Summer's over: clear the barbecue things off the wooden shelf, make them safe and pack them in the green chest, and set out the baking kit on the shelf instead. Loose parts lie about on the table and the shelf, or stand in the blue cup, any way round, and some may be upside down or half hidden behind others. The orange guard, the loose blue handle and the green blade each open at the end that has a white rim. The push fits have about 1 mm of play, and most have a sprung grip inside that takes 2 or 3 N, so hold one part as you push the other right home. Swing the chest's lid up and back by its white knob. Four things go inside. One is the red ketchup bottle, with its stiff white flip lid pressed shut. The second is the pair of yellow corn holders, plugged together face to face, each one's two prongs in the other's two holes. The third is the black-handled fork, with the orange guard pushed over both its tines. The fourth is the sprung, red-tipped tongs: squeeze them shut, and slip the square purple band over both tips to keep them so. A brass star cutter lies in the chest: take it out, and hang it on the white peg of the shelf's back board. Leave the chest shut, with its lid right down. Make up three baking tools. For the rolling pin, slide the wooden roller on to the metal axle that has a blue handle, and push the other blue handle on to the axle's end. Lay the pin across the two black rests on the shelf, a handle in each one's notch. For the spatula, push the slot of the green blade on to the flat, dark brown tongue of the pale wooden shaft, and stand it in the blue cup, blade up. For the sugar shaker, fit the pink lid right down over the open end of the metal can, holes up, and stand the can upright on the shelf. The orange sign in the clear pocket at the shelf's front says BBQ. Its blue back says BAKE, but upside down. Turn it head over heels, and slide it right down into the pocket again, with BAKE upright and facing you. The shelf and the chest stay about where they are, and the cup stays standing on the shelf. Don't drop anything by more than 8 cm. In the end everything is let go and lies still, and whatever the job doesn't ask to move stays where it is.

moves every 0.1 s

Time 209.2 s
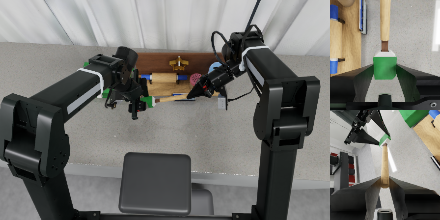C568 R518657327424559473527567569013 L485671328536593503502503400039

L503499500
L502499500
L503499500
L503499500
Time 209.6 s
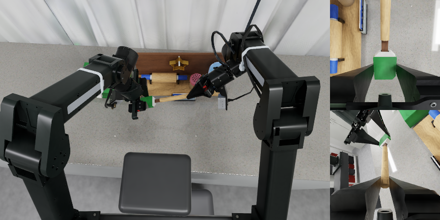C568 R518657327424559473527567569013 L485671328536593503502503400039

L502499500
hold
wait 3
R499501500 L504499500500501499490
L506498500501501498490
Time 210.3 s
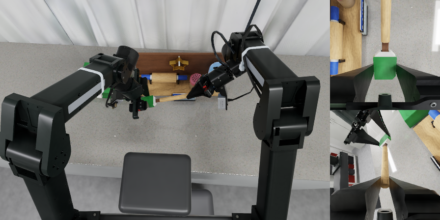C568 R518657327424559473527566570013 L485671328537593503502503400039

R498500500500500501490 L510495500501501497490
R497500500 L515493499501502497490
R497499500 L518492499501502496490
R497499500500500502490 L518491499500502496490
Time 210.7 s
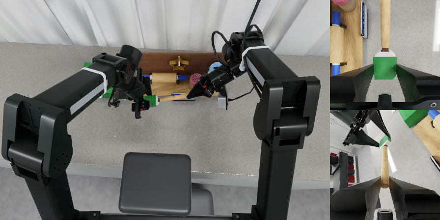C568 R518657327424559473527566570013 L488670328537593504500504400039

R497500500 L515493498500501496490
R497500500 L510496498499501497490
R497500500 L509496498499501497490
R497500500 L509496498500501496490
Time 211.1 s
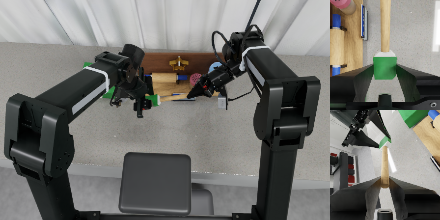C568 R518657327424559473527566570013 L489669328537593503500503400039

R497500500 L509496498500501496490
R497499500 L509496498500501496490
R497499500 L509495499500501496490
R497499500 L509496499500501496490
R497499500 L508496499500501496490
R497499500 L508496499500501496490
R497499500 L508496499500501497490
R497499500 L508496499500501497490
R498499500 L507496499500502497490
R498499500 L507497499500502497490
R497499500 L507497499500502497490
R497499500 L507496499500501497490
R497499500 L507496499500501497490
R497499500 L507497499500502497490
R497499500 L507497499500502497490
R497499500 L507497499500502497490
R497499500 L507497499500501497490
R498499500 L504498499
R499499500500500500490 L502499500500501499490
R499500500500500500514 L501499500
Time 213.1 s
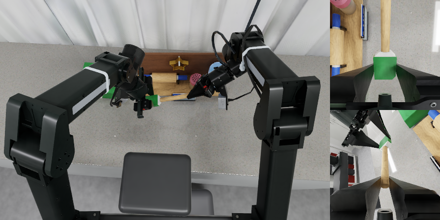C568 R518657327424559473527566570014 L489669328537593503501503400039

R500500500500500500512 L499500500500500500490
R500500500500500500508 L498500501
R505500499 L480509505501497509490
R513498501500501497500 L474511506501496511490
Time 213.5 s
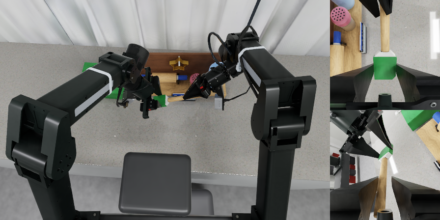C568 R515657327422557473524567570023 L496666327546589501498503400039

R517496502499501497500 L474511506501496511490
R525492503500500497500 L476510507503498510490
R531489502500500497500 L477509507505500510490
R537493495507497496500 L491500510516512505490
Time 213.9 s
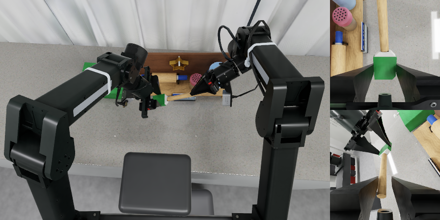C568 R522653328422556474524566571023 L496666328547588504495507400040

R540497490516493496500 L503491514526522500490
R542502488533486493500 L514481517537532497490
R545506490547481491500 L521476516542537496490
R547507493555476487500 L523476516546538498490
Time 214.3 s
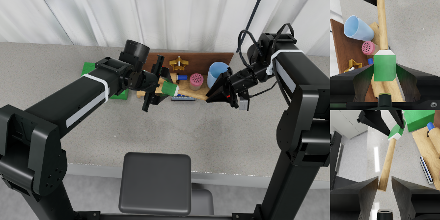C568 R534652322426566485511533594023 L506654334563575521464552423040

R548508495557475484500 L525477515548537499490
R547507495556473479500 L524478516551533500490
R547507494555473475500 L525476519553531499490
R549507494552472470500 L526473523555528499490
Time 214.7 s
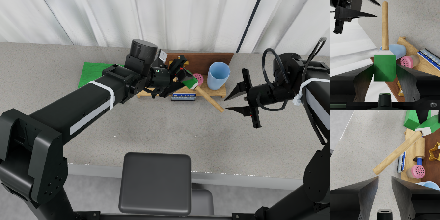C568 R549654318441580515479467592023 L521643335581553525448585489040

R546504492549472468500 L526474528558523499490
R546503492546472463500 L525478529559519499490
R547502492544473460500 L525479529560517499490
R548501493540475455500 L526481530562514498490
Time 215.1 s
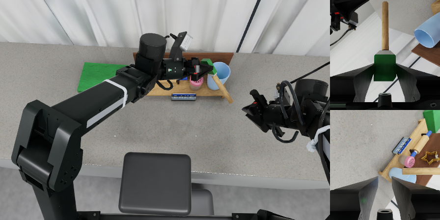C568 R564657312463581545435443550023 L534633340593528523464569562040

R548499493537476451500 L526483529562512497490
R547497494533479448500 L526489529562509496490
R547496493529481447500 L526493529562506495490
R538493496522487456500 L522503528556502494490
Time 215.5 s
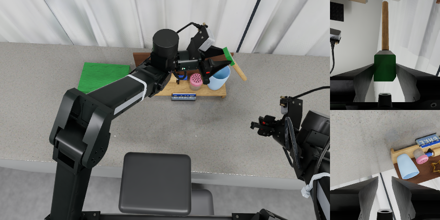C568 R578659308491572569403478511023 L547628344599504512487507599040

R529491498516491466500 L518512526550500494490
R519491501509496480500 L508514523533496496490
R512493502505500489500 L501512521518492498490
R508494502503501494500 L496506521507490498490
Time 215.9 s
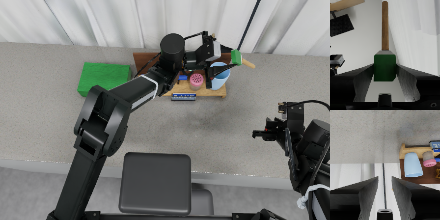C568 R582658308500566576400497502023 L553630346600495505494470595040

R507495501502501496500 L495505521502490499490
R506495501502502497500 L494507521500490500490
R506495501502502497500 L494507521499489500490
R505496501502501497500 L494508521498489501490
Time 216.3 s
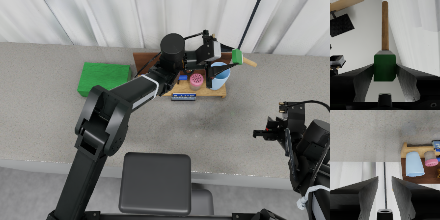C568 R583657308502564576400499503023 L553630346600494504494468594040

R503498500 L493508521498489501490
R502499499 L494508519498490500490
L496505514499493500490
L498502508500496500490
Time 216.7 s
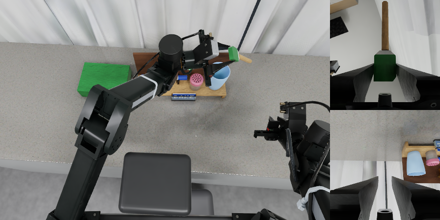C568 R584656308503564577400500503023 L551632350599495511488469594040

L499500503
L500499502
hold
hold
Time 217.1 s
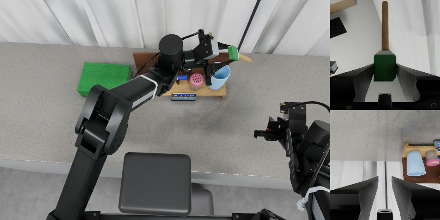C568 R584656308503564577400500503023 L551632350599495512487469594040

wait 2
L498498501498498502490
L497498502496497504490
L494496504493495507490
L491495505491494509490
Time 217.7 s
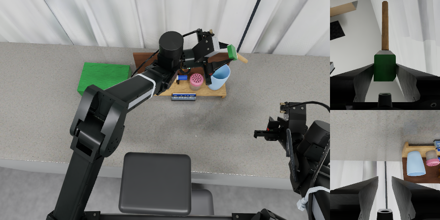C568 R584656308503564577400500503023 L550632351599502517484474595040

L489496506490493511490
L489497506490492512490
L490499505489492512490
L491498504489493511490
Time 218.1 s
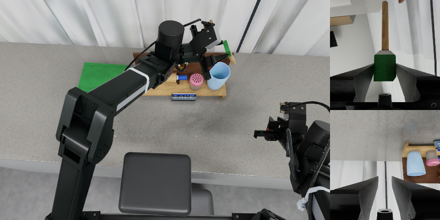C568 R584656308503564577400500503023 L546631354595519526477485596040

L491496503490493510490
L491495503491494510490
L493499502494496507490
L495504500496498505490
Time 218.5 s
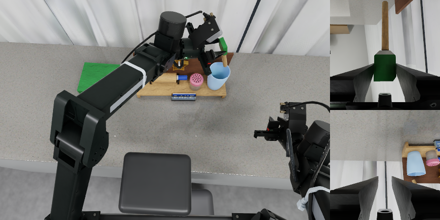C568 R584656308503564577400500503023 L543631355590533530471492595040

L498515500
L500522500
L501530501
L501534501
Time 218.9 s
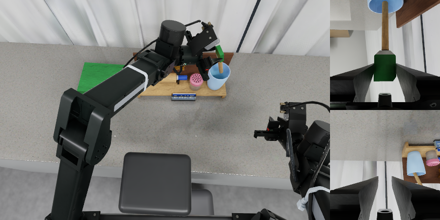C568 R584656308503564577400500503023 L542640355589536530470494595040

L501531501
L501530501
L501529501
L501528501
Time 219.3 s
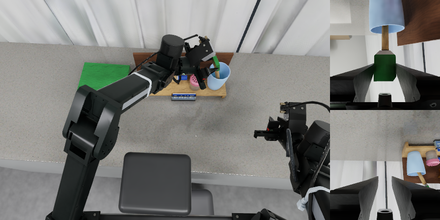C568 R584656308503564577400500503023 L542653355589536530470494595040

L501522501
L501516501
L501509500
L501506500
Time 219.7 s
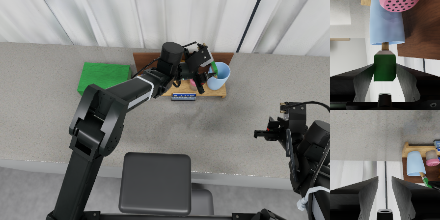C568 R584656308503564577400500503023 L542660355589535530470493595040

L501502500
L501501500
hold
hold
hold
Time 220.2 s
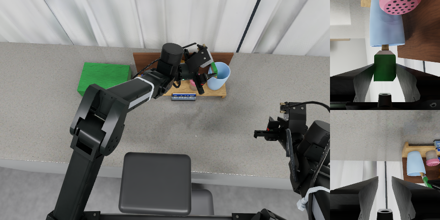C568 R584656308503564577400500503023 L542661355589535530470493595040

hold
hold
hold
hold
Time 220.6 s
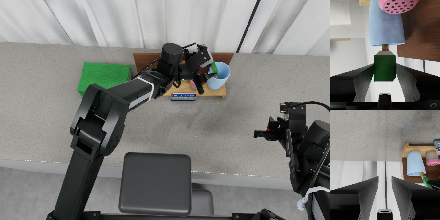C568 R584656308503564577400500503023 L543660355589534530470493595040

hold
hold
hold
hold
